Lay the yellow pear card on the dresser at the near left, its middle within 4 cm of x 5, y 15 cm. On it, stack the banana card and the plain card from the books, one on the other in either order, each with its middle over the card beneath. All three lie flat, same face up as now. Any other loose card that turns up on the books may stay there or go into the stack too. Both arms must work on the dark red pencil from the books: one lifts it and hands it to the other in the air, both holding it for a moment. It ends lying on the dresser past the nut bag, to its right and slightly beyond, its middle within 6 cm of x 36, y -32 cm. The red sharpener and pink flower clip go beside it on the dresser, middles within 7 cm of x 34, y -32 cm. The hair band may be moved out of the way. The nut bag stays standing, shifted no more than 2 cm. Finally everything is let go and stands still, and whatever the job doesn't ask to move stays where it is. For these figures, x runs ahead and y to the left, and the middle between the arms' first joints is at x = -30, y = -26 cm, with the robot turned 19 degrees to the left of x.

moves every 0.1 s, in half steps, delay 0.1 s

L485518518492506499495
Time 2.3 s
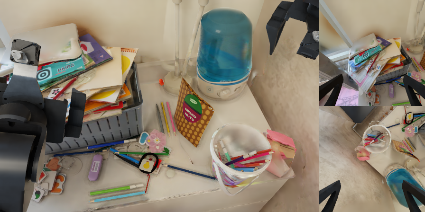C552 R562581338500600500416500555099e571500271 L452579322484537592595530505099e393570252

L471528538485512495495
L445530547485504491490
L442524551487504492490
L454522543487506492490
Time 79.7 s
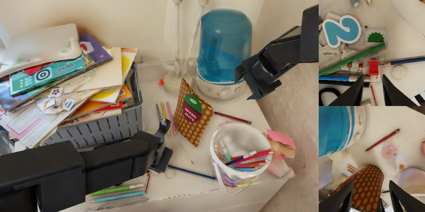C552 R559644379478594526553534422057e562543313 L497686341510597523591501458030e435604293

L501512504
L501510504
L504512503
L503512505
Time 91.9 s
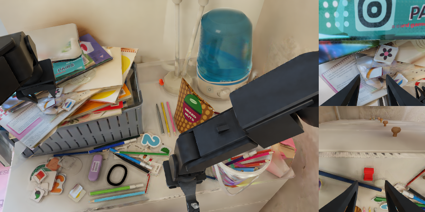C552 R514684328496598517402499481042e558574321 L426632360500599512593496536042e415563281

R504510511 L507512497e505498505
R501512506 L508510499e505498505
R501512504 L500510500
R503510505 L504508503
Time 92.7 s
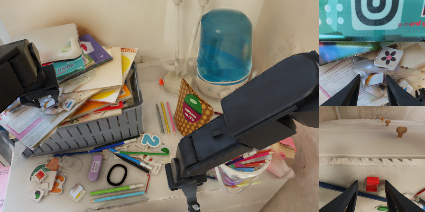C552 R516690329497598518402500481042e552575320 L427636360500599512593495536042e416565282

R499498504 L502508500
R499498504502500500495 L502508498498500500495
R499498504502500500495 L502508498498500500495
R499498504502500500490 L504508499498500500490
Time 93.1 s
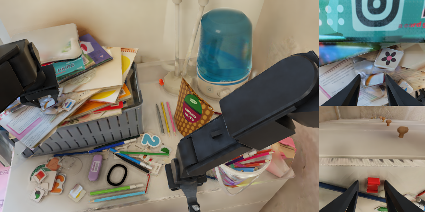C552 R516690329497598518402500481039e552575320 L426636360500599512593496537039e416565282

R497498504502500500490 L506508499498502500490
R498498502500500500490 L508506499498502500490
R498498502500500502490 L508506499500502500490
R500498502502500500490 L508506499500502500495
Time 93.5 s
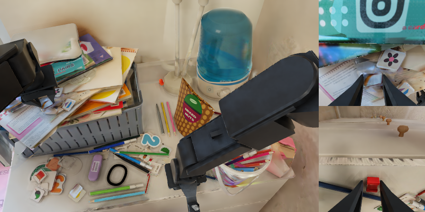C552 R515690329496598518402500481022e551575320 L426636360500599512593496537030e416565282

R502498502502500500490 L509506497498502500495
R500498500500500500491 L509506497498502500495
R502500498498500500492 L508506499500502500505
R500500500500500500495 L508506499
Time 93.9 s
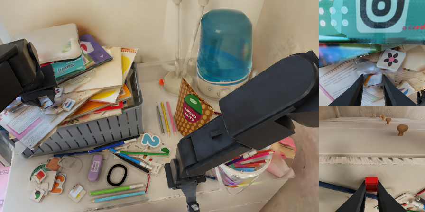C552 R515690329496598519402500481017e551575320 L426636360500599512593496538030e416565282

R502500500500500500495 L509506497
R502500500500500500505 L509506497
L509506497
L509506497
L509506497
L509506497
L509506497
L509506497
L509506497
L509506497
L509506497
L509506497
L509506497
L509506497
R492464499 L509482497
R486430498 L509460497
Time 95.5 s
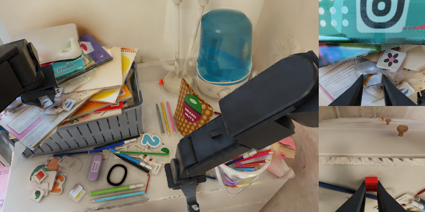C552 R516690329497598518402500482016e551573320 L426636360500599512593496538030e416565282

R480408500502496500500 L514450490500506500500
R474408499504494503500 L511450484
R479418490502492500500 L504448478504504501500
R484444487500494500500e519466495 L493462482
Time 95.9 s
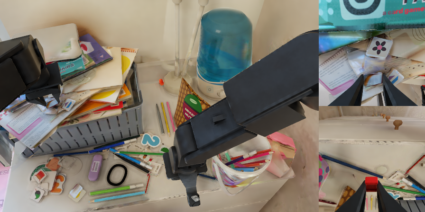C552 R515675330499598520402503481016e552562318 L431632358501599510594496533030e416562281

R485440491502492500500e523466496 L492472476504502501500
R486430489502490502500 L502474468504506501500
R492416497504490499500 L509470461504510501500
R487432502506492501500 L501472474504506503500
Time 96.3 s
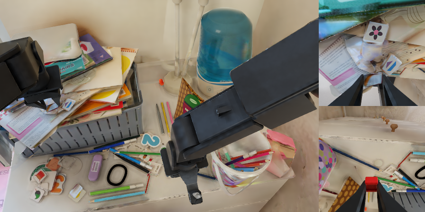C552 R514664328500598519403505477016e555555317 L433630352502599510596495529030e413560277

R493440503504490499500e524466492 L503478470504508503500
R502434498503488496500e532464491 L507484463504510503500
R500422502504490501500 L508484453504512501500
R497436506506490501500 L502484468504508501500
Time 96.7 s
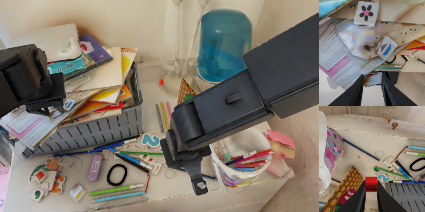C552 R514652329502598521405508472016e558546314 L437629346503599511598495522030e409559273

R511446516503486496500 L507484463504510503500
R531452522498480489500e538470491 L512486455504512503500
R537450531504486491500e544472492 L512486453504514501500
R541466532499486492500 L508494457504514503500
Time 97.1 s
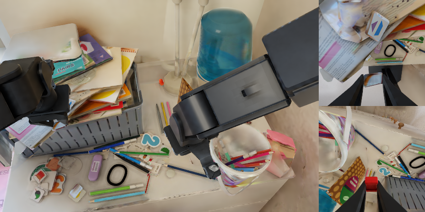C552 R520641334506597522409514462016e562537310 L442630337504599511599495511030e406558268

R544474536497476485500 L506502454504516503500
R550478537499484484500 L505502460504516501500
R549484545500486488500e535496500 L500504465504514501500
R555486555498484487500e546504506 L499510469504512503500
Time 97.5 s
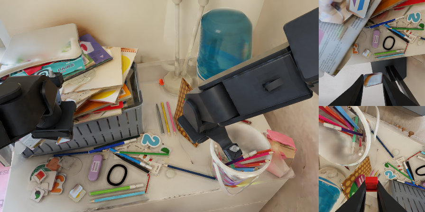C552 R527638338512597520418521447016e566534309 L445632330505599512600495500030e403559265

R561494556496488489500 L500512465502514502500
R541496542501492492500 L498506477502510502500
R539494542501492492500 L492512478502508500500
R546492549498484489500e533510506 L494516479504512501500
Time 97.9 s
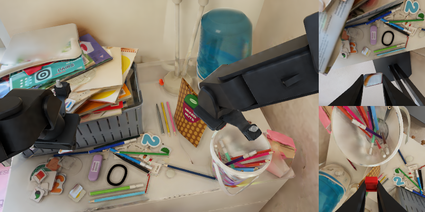C552 R537639345518597517428525435016e573534310 L448635326505599514599496488030e401560262

R564488562500488488500e543512508 L491522472502512502500
R543494546501496496500 L491514480500506502500
R542500540499492492500 L491516482500508502500
R547502543496484487500 L491520484504512501500
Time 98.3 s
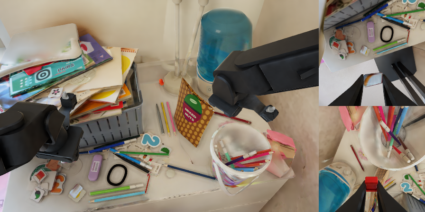C552 R546636354523596518435528429016e578535310 L448639322506599513598497480030e400562261

R561500556499486486500 L488528478502512500500
R545500545500494490500e527520509 L487518481500506502500
R546506541500494490500e526524513 L486518487502506502500
R545512543495482491500 L489526492504514503500e488524488
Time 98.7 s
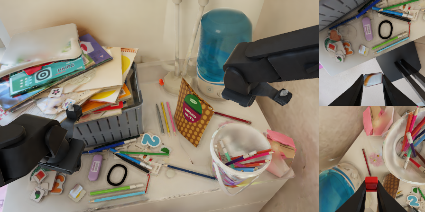C552 R556636361531593518447533422016e580537311 L449644319507599514596497471030e399564260

R552506550496484487500 L484536485500512502500e486530485
R561514556497486483500 L484542489500510498500
R560528553497480483500 L481534507506512501500
R544526538498488487500 L474526510504506503500
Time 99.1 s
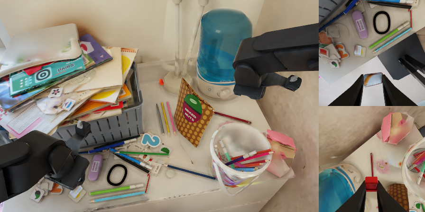C552 R566638369537591519464533413016e581541313 L450654316509599513591497458030e398570261

R532538528500496500500 L470532509502502502500
R525552531502494511500 L470540511502504502500
R536570525500496512500 L468546511501504504500e494534497
R530550515499500508500 L472528511e493528495
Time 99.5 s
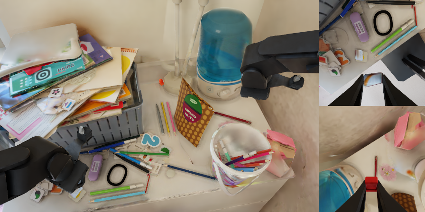C552 R571647375534592521470532410016e582548316 L447662316510599513587498451030e398573261

R516546511501500506500 L479522515502498500500
R504556513502496511500 L476516530506504501500
R506578503498496510500 L469524535506504501500
R508562499499498508500 L475520526
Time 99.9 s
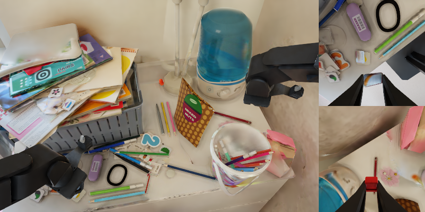C552 R573658377527594522470529409016e584556319 L445670317511599512585497447030e398579262

R508554503499498506500 L474520520503498505500
R503558509503498507500e482540511 L476520522505502505500
R503572505501498506500e476552512 L476528518e502522502
R505558495 L476520512e498520498
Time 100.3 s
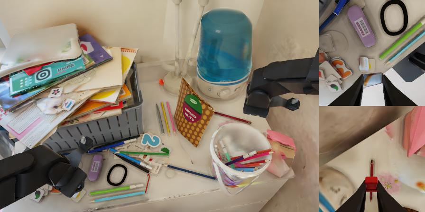C552 R575672376520595522470527409016e584565321 L443677319510599512583499444030e399583264

R498548498 L481514515502496500500
R498538502 L483504525506498501500
R498540498 L481504529508498503500
R499536496 L484500523506498501500
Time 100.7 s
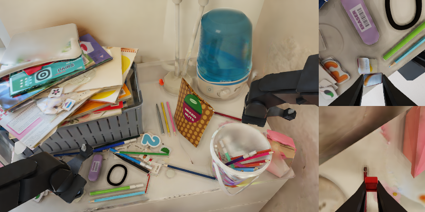C552 R575679375520596521469526408016e581571322 L442682319510599511583498444030e400586265

R500530500e475520504 L485502516
R500522502e473514503 L485498518504496503500
R498518502 L487496518
R498520500 L489494516
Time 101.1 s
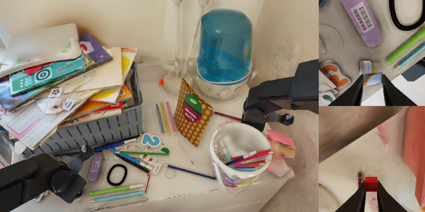C552 R575684375520596521471527408016e578574323 L442685319510599511583498444030e400588266

R500522498 L485496516
R499522496 L485496516
R496518497 L485496516
R496512499 L487492514
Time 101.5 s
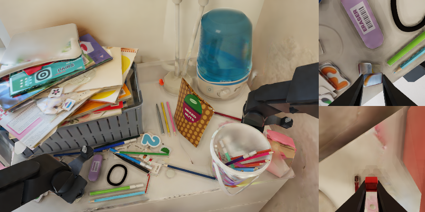C552 R576687374521596521470527408016e578576323 L442686320510599511583498444030e401588267

R496508501 L485490514
R495504503 L485488514
R496504501 L485488514
R496504501 L487488514
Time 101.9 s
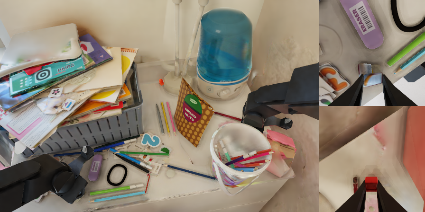C552 R576687374521596521471527408016e577577323 L441687320510599511583498444030e401589267

R496504501 L488490512
R496504501 L490492508
R496504499 L495494505
L497494506
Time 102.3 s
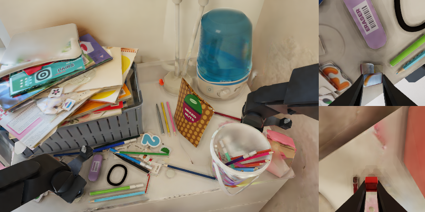C552 R576688374521595521471527408016e577577323 L441687320509599512583499445030e401589267

L497494504
L497494504
L497496504
hold
hold
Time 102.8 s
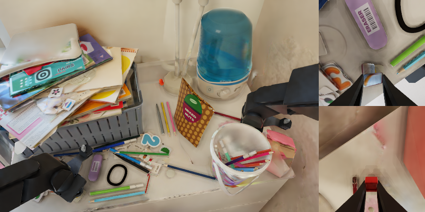C552 R575688374521595521471527408016e577577323 L441686321509599512583499445030e401588267

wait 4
L499504508
L495510515
L498516512
L507520505
L514514499
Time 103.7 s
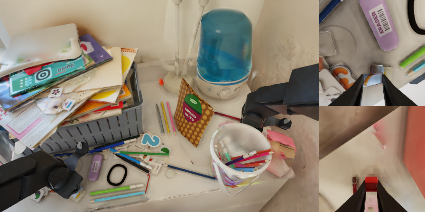C552 R575688374521595521471527408016e577577323 L438687324508599514584500446030e401589267

L513510496
R500500500500500500514 L511510494498504498514
R502500500500500500514 L511510494498502498513
R502500500500500500509 L507510493498502500509
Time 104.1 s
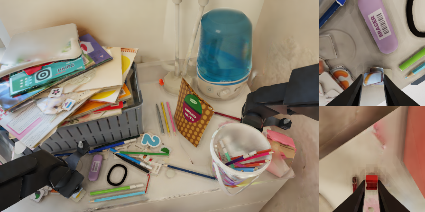C552 R575688374521595521471527408024e577577323 L438687324509599514584500445038e401589268

L509510494
L509508495
L507504497
R499472506 L503480496
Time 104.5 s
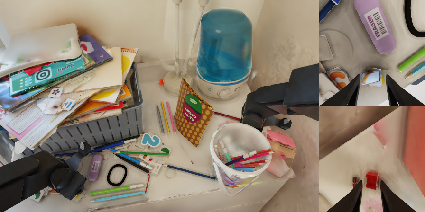C552 R575688374521595521471527408029e577577323 L439688324509599514583500445042e402589268

R498444514 L502456498
R497410518 L515424495
R496382524 L523396498
R498382512e511402482 L534398490
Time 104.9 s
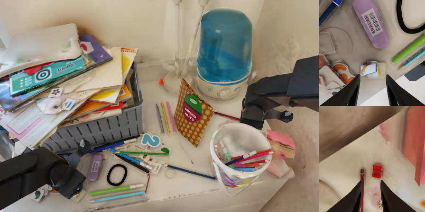C552 R574678376521595521471527408029e577570322 L440680322507599512583500445042e400586266

R502390500e514410478 L542414483
R505406495 L527452483
R503424496 L514478492e492500486
R507442495 L501494496e494506491
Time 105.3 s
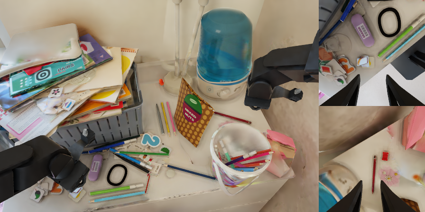C552 R573658378520595522471527408029e579555319 L446666321509599513583500444042e398579263

R507454493 L498496498
R507458495 L497502493
R507462497 L497500495
R507468497 L499500496
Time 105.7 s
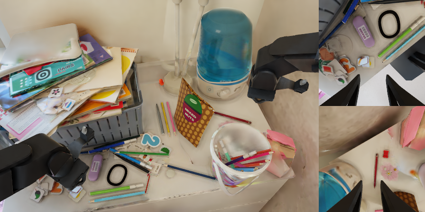C552 R573651378520595522471527408029e580550317 L446666321509599514583500444042e398579262

R505472495 L501500496
R507474495
R505476495
R507474497
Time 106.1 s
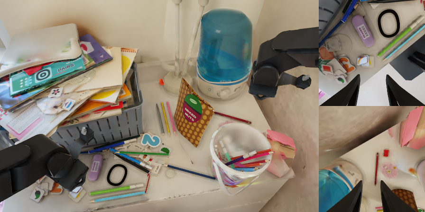C552 R573647378520595522471527408029e581547316 L446665321510599513583500444042e397579262

R507474495e522484490
R507480497e522486492
R500486498
R496488497
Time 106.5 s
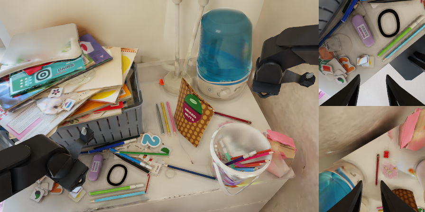C552 R575645378521596521470526408029e583546315 L446666321510599513583499444042e397579262

R496488497
R496488497
R498490500
R500494500
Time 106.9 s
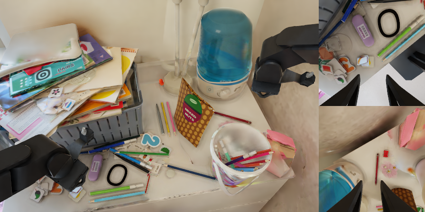C552 R574644378521596521470527408029e583546315 L446666321510599513583499444042e397579262

hold
hold
hold
hold
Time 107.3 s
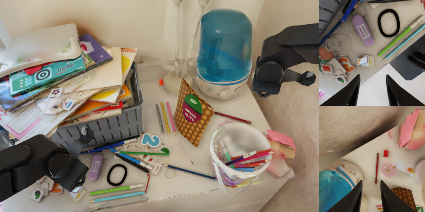C552 R574644378521596521471527408029e583545315 L446666321510599513583499444042e397579262

hold
hold
hold
hold
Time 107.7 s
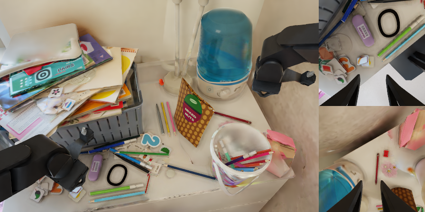C552 R574644378521596521471527408029e583545315 L446666321510599513583500444042e397579262

hold
hold
hold
hold
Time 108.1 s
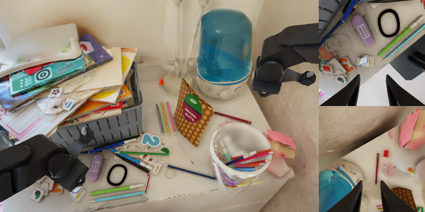C552 R574644378521596521471527408029e583545315 L446666321510599513583500444042e397579262

hold
hold
hold
hold
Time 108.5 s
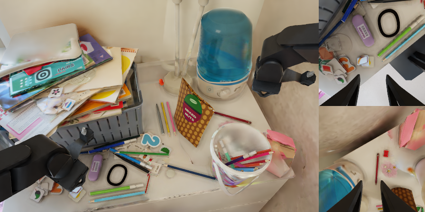C552 R574644378521596521471527408029e583545315 L446666321510599513583500444042e397579262

done
